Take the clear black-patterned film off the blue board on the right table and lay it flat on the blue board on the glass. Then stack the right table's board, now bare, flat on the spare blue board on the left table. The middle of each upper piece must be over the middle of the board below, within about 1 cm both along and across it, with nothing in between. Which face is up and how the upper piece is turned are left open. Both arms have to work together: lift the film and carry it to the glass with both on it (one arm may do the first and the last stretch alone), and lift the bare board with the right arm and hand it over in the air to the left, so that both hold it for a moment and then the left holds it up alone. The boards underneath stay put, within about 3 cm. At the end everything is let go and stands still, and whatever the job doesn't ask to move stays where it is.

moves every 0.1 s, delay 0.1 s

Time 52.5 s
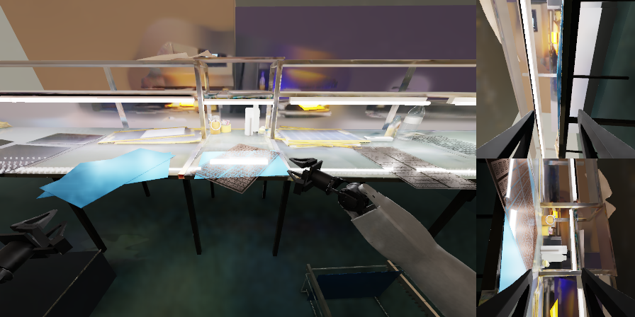C527 R546571380437497578501400498054e636622257 L358595335493496600499600504049e388623180 E500527

L502502493
L502501498
hold
hold
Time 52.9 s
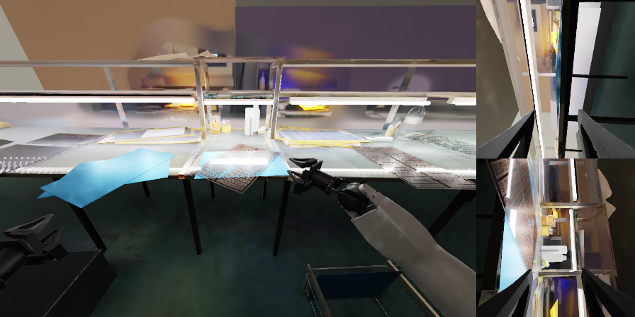C527 R546571380437497578501400498054e636622257 L358595334493496600500600504049e389623177 E500527

hold
hold
hold
hold
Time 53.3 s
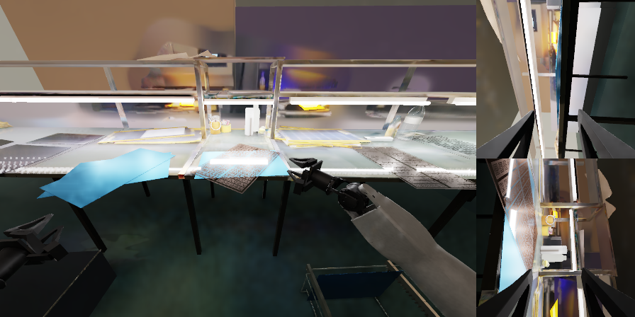C527 R546571380437497578501400498054e636622257 L359595334493496600500600504049e389623177 E500527

hold
hold
hold
hold
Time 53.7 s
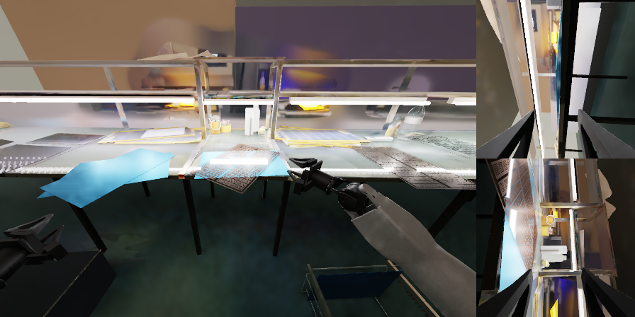C527 R546571380437497578501400498054e636622257 L359595334493496600500600504049e389623177 E500527

hold
hold
hold
hold
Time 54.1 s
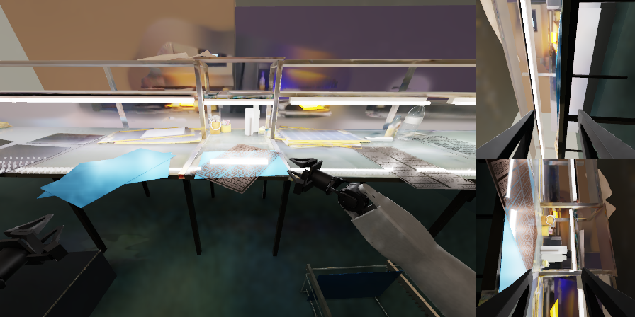C527 R546571380437497578501400498054e636622257 L359595334493496600500600504049e389623177 E500527

done
